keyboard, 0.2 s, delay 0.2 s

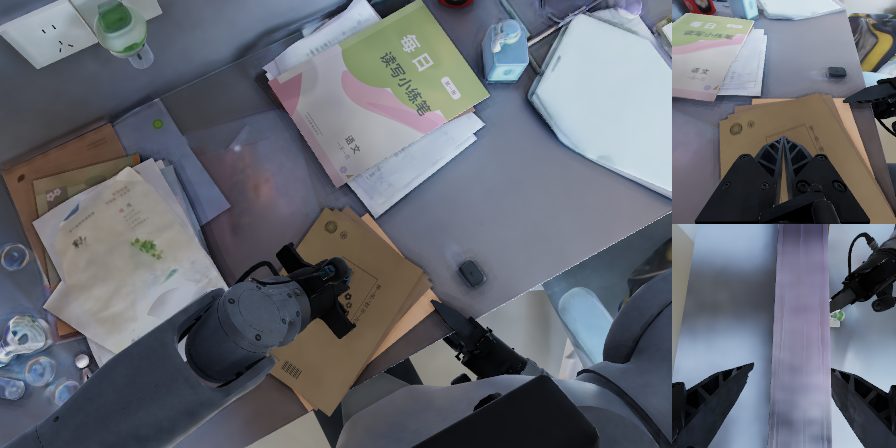R 154 865 63, -73 4 68, -3 -100 2, 73. L 12 795 107, 48 79 39, 62 1 -79, 0. Camera 837, 0 97 22, 100 0 0

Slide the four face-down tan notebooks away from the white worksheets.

R> f2 L> d2
